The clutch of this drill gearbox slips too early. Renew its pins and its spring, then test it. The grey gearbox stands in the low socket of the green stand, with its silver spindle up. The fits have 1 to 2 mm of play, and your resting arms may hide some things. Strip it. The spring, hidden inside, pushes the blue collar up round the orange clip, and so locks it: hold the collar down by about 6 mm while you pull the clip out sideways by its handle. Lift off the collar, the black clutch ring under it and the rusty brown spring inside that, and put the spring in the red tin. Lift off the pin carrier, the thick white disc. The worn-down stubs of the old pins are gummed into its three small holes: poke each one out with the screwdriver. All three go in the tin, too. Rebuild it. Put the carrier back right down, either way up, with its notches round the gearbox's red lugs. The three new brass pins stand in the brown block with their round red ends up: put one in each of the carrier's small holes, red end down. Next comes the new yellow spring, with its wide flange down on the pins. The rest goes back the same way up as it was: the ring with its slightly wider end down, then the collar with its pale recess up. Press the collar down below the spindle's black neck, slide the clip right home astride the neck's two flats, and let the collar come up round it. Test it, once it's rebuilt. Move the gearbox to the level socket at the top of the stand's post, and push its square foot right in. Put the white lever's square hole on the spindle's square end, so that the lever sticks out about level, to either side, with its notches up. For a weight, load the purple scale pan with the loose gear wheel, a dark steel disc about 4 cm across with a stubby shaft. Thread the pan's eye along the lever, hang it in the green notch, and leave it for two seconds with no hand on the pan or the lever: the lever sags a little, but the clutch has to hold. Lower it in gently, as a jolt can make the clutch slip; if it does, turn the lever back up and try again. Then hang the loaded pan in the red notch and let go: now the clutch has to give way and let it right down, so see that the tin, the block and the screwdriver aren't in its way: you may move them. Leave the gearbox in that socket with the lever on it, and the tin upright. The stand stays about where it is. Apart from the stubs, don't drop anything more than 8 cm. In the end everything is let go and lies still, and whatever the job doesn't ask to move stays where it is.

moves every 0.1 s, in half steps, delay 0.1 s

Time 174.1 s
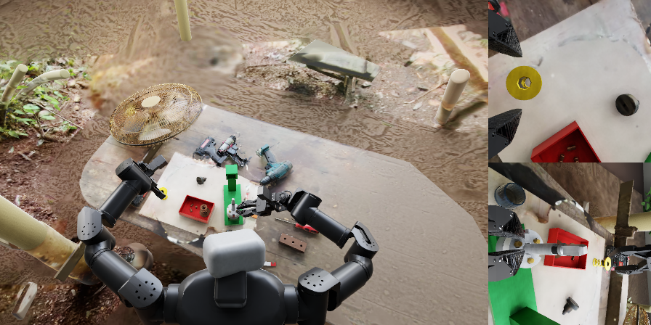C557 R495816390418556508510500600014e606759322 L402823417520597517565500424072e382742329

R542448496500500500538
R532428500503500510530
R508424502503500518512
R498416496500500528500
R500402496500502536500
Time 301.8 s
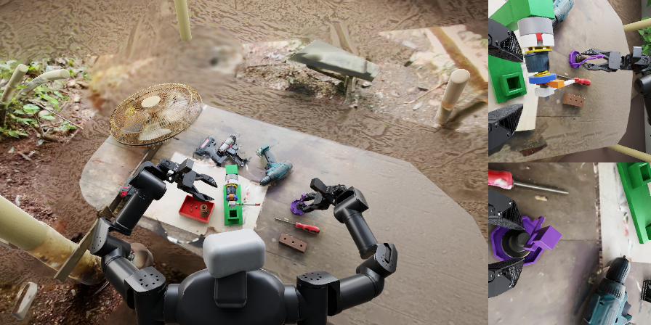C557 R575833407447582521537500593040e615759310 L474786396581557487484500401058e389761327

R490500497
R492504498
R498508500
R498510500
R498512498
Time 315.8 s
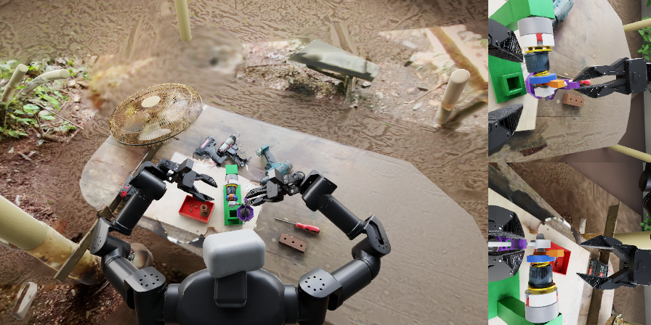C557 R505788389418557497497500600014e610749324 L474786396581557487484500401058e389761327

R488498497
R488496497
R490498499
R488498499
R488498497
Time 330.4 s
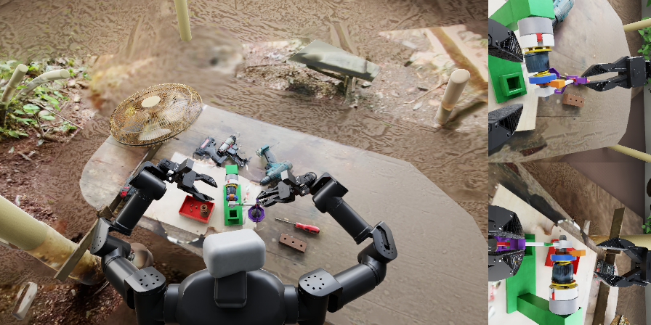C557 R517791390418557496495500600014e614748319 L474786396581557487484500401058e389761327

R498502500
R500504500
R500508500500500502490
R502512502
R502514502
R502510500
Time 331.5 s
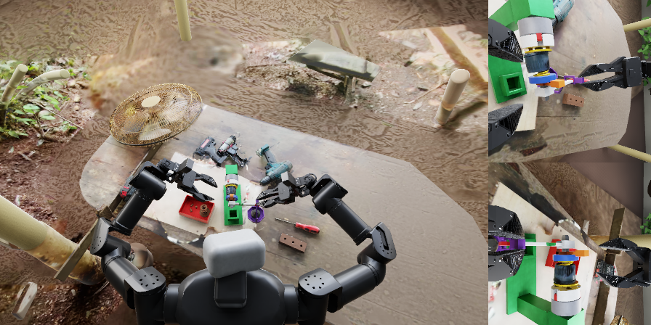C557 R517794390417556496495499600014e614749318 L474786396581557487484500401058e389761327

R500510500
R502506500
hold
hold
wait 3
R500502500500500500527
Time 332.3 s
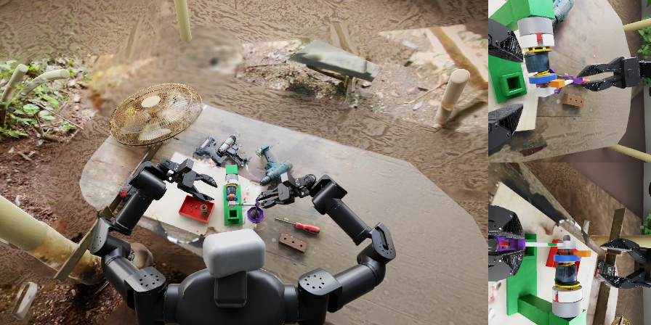C557 R517794390417556496495499600014e614750318 L474786396581557487484500401058e389761327

R500502500500500500527
R502502500498502500524
R502504500498502500510
R502504500
hold
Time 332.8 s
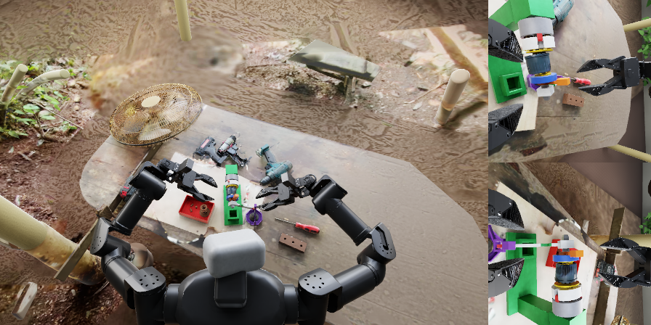C557 R517795390417556496495500600040e614750318 L474786396581557487484500401058e389761327

hold
hold
R518466501500500500525
R534428502500500500525
R540404508504500500540
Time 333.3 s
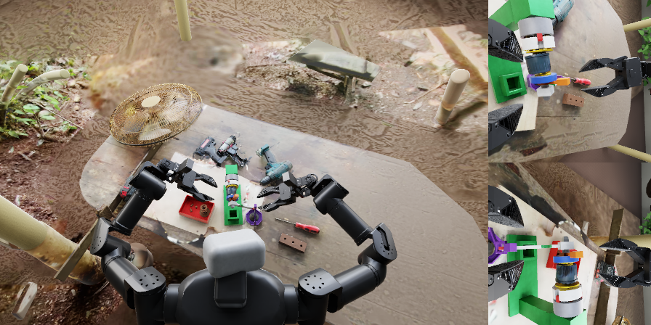C557 R519791389417556495495501600052e614748318 L474786396581557487484500401058e389761327

R538404506502500500532
R522442503502500500522
R506476504502500500510
hold
hold
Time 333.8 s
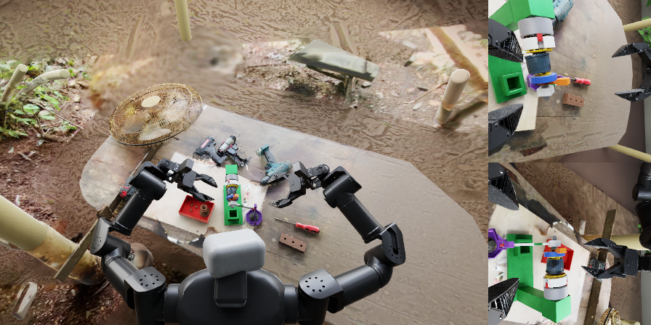C557 R526777391417556496496500600091e617742316 L474786396581557487484500401058e389761327

hold
hold
hold
hold
hold
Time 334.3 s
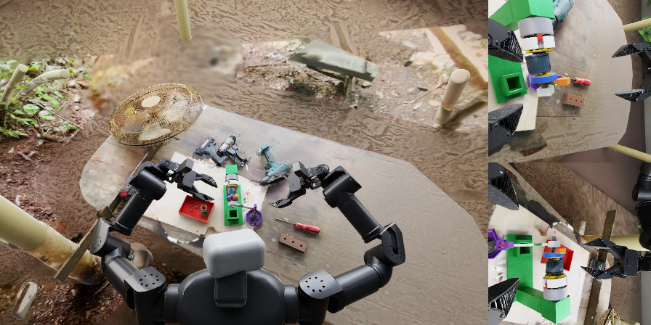C557 R525777391417556496495500600091e617742316 L474786396581557487484500401058e389761327

hold
hold
hold
hold
hold
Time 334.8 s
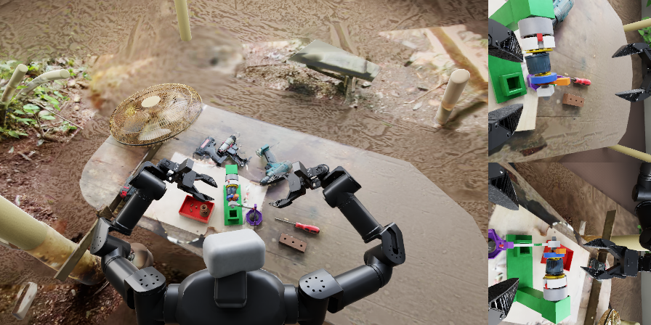C557 R525777390417556496495500600091e617742316 L474786396581557487484500401058e389761327

hold
hold
hold
hold
hold
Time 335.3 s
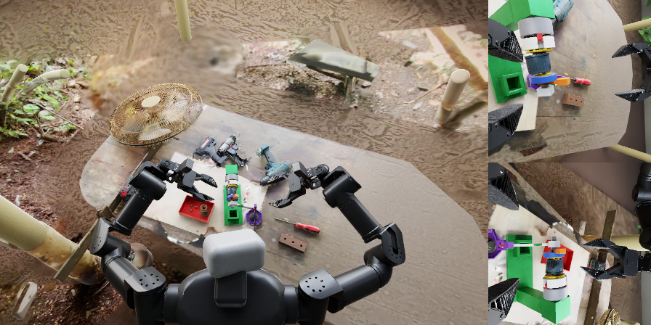C557 R525777390417556496495500600091e617742316 L474786396581557487484500401058e389761327

done
